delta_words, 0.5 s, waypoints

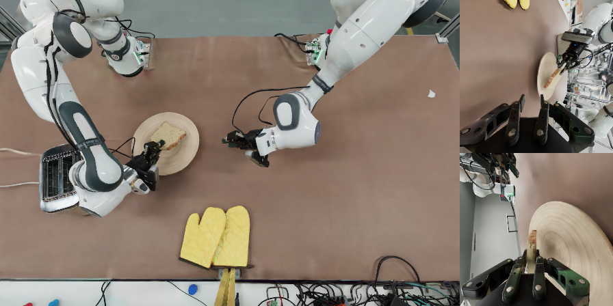R -298 834 333, 39 44 81, -19 90 -40, 19. L -24 817 336, -81 57 15, -57 -82 7, 36. Camera 938, -2 94 33, 100 2 0

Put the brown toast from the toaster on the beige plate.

R left 1 up 2 away 1 tipaway 0 close 1 L left 47 down 30 near 3 tipleft 6 close 1
